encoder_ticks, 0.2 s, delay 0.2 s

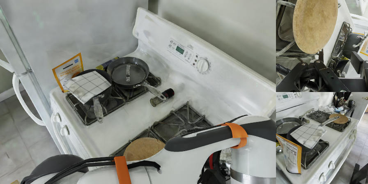R joints -33 46 6 -61 38 66 -51, 598 -128 141, -23 81 -54, -31 47 83, 53. Camera 288 -301 791, 44 51 -74, 76 -65 0
1673,2566,2115,1360,2479,2802,1471,53

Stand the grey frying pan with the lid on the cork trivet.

1717,2498,2147,1287,2451,2904,1335,52
